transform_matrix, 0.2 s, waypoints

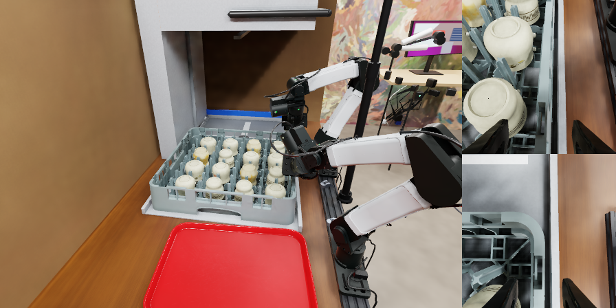R 149 -303 146, 0 -53 -85, -100 -1 1, 33. L 144 -7 145, 9 -80 -59, -100 -8 -5, 46. Camera 207 764 624, 17 -85 -49, -98 -19 -2
right matrix: 0.011 -1.000 -0.004 0.149 -0.850 -0.007 -0.528 -0.303 0.527 0.009 -0.850 0.146; gripper: 0.033
left matrix: 0.006 -0.996 0.090 0.144 -0.592 -0.076 -0.802 -0.007 0.806 -0.048 -0.590 0.145; gripper: 0.046

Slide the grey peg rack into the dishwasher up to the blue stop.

right matrix: 0.012 -1.000 -0.006 0.152 -0.853 -0.007 -0.521 -0.302 0.521 0.011 -0.853 0.129; gripper: 0.032
left matrix: 0.016 -0.998 0.061 0.148 -0.634 -0.057 -0.771 -0.006 0.773 -0.026 -0.634 0.125; gripper: 0.032
